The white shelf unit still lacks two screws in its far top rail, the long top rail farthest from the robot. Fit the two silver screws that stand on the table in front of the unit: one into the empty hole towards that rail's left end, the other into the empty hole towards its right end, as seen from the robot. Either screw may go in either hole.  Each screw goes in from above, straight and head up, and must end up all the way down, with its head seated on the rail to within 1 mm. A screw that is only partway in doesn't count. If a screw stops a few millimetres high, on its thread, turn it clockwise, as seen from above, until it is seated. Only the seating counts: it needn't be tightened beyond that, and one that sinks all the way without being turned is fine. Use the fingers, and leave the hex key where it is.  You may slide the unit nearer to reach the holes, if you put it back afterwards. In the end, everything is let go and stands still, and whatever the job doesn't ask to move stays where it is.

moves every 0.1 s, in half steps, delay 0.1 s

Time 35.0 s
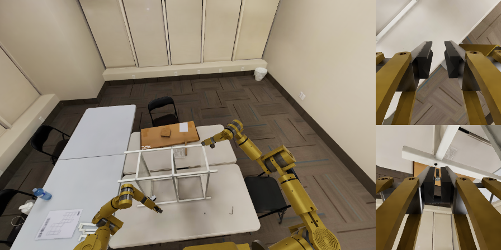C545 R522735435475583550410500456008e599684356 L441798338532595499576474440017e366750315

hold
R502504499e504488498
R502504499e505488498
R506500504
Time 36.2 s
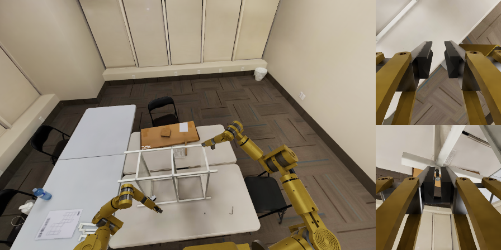C545 R523738435474583550411499455008e602683356 L441798338532595499576474440017e366750315

R500502500
R500504500
R500506500
R499506498
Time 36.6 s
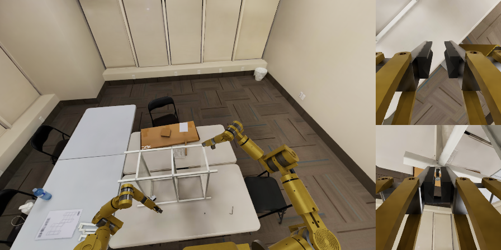C545 R523738435475583550410500455008e602682356 L441798338532595499576474440017e366750315

R499506498
R500506500
Re501490497
R500500500
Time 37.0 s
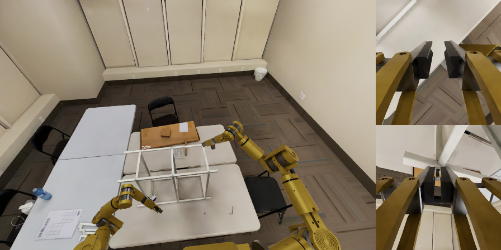C545 R523739435474583550411499455008e603682356 L441798338532595499576474440017e366750315

R500500500
R497500497
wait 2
R500500500498500501514
R500500500498500501513
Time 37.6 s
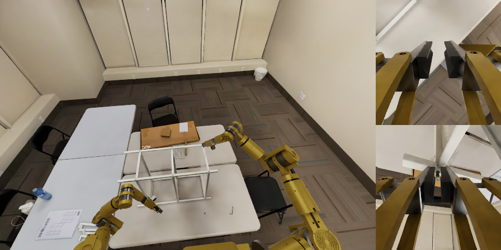C545 R523740435474583550410499456008e603681356 L441798338532595499576474440017e366750315

R500500500500500500511
hold
hold
hold
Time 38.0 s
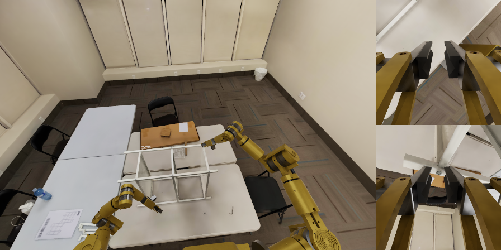C545 R523740435475583550410499456019e603681356 L441798338532595499576474440017e366750315

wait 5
R498494501503496501500
R497488503503494503500
R495492509509486505500
R494496511514478507500
R500502509511482504500
